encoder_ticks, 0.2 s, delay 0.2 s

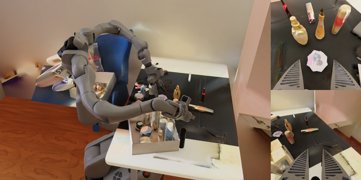R joints -57 -71 -15 -87 38 -38 59, 625 -359 209, 54 54 -64, 70 -71 0, 41. L joints -5 56 106 -109 -99 45 17, 559 102 57, 36 -32 -88, -66 -75 0, 100. Camera 123 -1543 1248, 12 82 -56, 99 -14 0
1398,1238,1882,1060,2479,1612,2716,41,1995,2684,3251,812,919,2554,2237,100

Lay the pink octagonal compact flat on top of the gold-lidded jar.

1398,1238,1882,1060,2479,1612,2716,42,2042,2631,3243,875,944,2532,2229,101
